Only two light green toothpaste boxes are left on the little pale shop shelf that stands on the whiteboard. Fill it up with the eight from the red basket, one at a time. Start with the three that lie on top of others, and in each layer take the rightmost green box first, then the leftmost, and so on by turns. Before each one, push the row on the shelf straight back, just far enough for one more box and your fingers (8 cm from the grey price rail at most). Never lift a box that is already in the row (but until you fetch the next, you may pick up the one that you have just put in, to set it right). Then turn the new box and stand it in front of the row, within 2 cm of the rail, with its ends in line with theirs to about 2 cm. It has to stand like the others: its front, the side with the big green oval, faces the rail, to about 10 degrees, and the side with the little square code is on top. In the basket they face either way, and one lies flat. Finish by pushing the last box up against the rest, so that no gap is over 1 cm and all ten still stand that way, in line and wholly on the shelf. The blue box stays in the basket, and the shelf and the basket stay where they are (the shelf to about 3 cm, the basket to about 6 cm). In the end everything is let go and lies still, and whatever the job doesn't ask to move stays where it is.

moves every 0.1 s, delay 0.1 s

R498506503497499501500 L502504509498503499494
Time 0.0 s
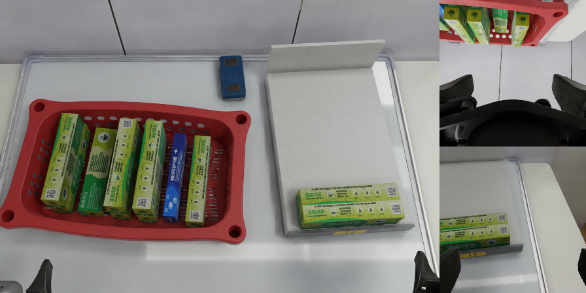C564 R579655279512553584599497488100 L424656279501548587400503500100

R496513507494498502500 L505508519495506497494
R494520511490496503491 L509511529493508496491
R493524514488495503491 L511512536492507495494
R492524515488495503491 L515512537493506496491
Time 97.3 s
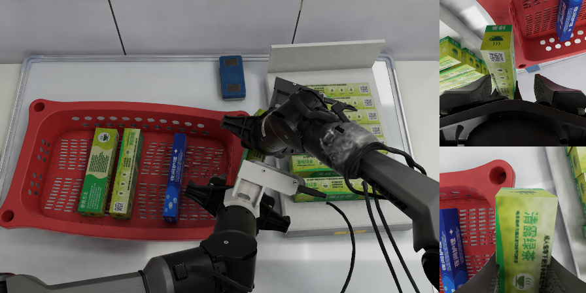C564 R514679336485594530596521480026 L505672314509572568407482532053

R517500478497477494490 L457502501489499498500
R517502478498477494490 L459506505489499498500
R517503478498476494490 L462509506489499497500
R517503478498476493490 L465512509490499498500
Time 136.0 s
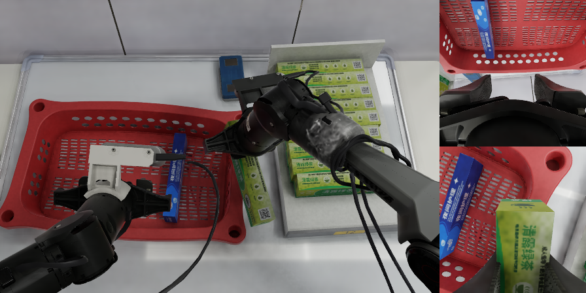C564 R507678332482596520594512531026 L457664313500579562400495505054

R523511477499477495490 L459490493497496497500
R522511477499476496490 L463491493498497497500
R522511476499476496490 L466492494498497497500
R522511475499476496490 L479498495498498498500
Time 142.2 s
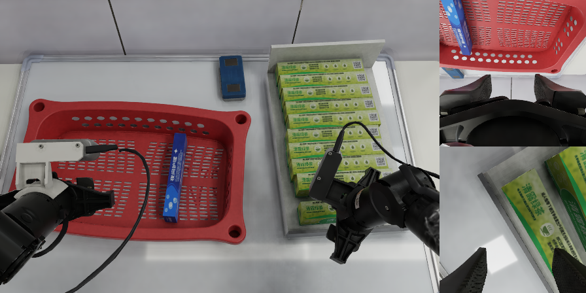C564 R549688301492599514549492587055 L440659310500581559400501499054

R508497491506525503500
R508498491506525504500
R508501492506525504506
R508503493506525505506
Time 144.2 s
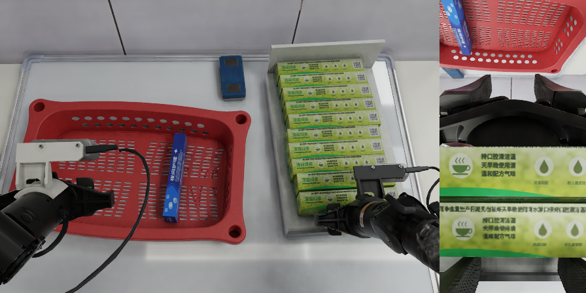C564 R557701309500595532600499504064 L440659310500581559400501499054

R498495509
R498495508
R499491498
R501487488503499500500
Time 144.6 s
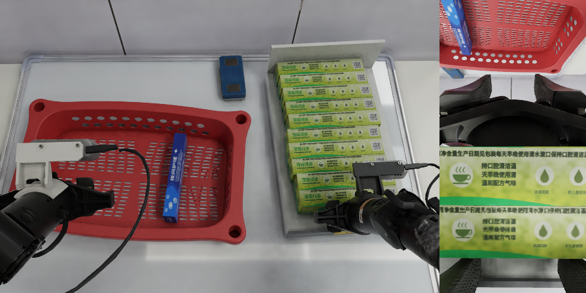C564 R557701310500595531600499504064 L440659310500581559400501499054

R509478483506498501500
R518473481508499502500
R525471480509498501500
R526471481509499500500
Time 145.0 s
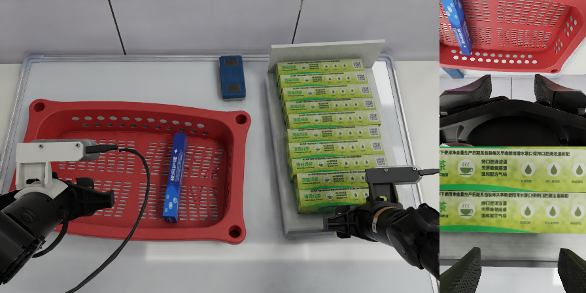C564 R560694306497592539600501505064 L440659310500581559400501499054

R518480485505498499500
R515483487505499499500
R514484487505499499500
R514484488505499499500
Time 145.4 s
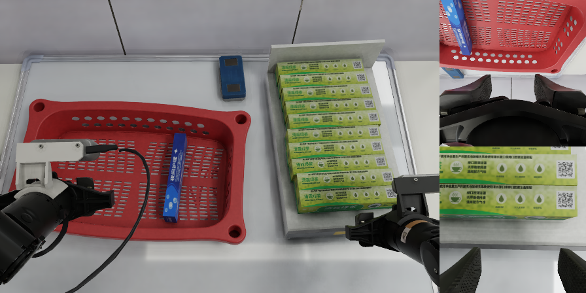C564 R566686302496588547600501505064 L440659310500581559400501499054

R511487489504499499500
R508490490503499500500
R507491491503500500500
R505492492503500499500
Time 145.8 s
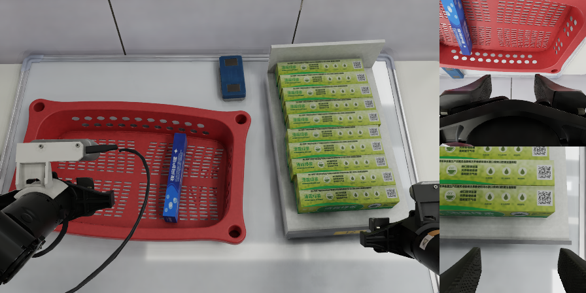C564 R570682300497586552600501505064 L440659310500581559400501499054

R504493493
R505494493502500499500
R506494493
R504493494503499499500
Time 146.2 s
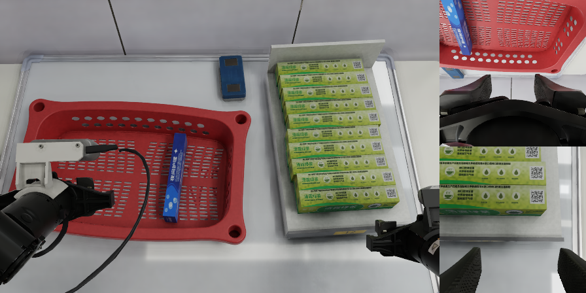C564 R572680299498584554600500504064 L440659310500581559400501499054

R502495495
R500496497
R499499497
R499499497
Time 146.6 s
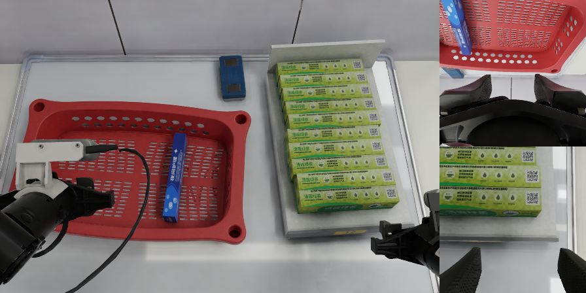C564 R573678298498582557600499505064 L440659310500581559400501499054

R500500497
R500500498
hold
hold
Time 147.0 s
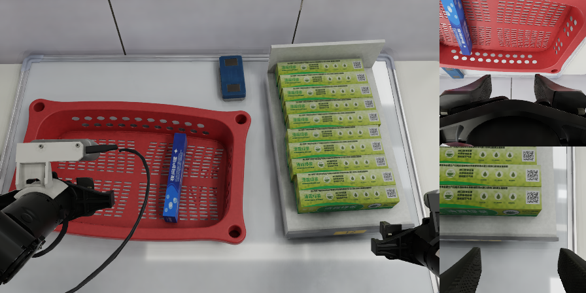C564 R573678298498583556600499505064 L440659310500581559400501499054

hold
hold
hold
hold
hold
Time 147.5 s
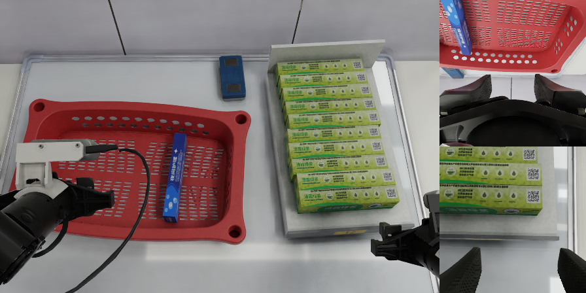C564 R572678297498583556600499505064 L440659310500581559400501499054

hold
hold
hold
hold
hold
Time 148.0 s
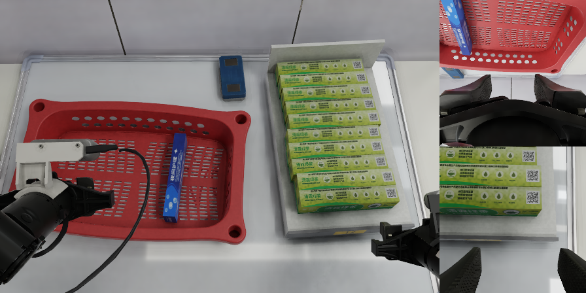C564 R573678298498582557600499505064 L440659310500581559400501499054

hold
hold
hold
hold
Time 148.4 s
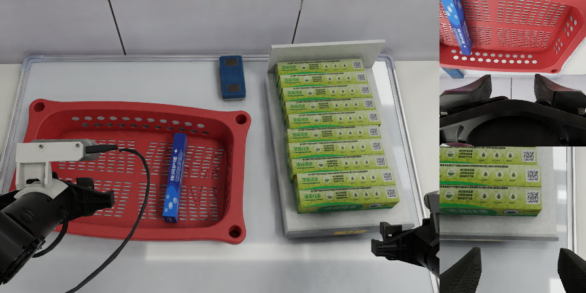C564 R573678298498582557600499505064 L440659310500581559400501499054

done
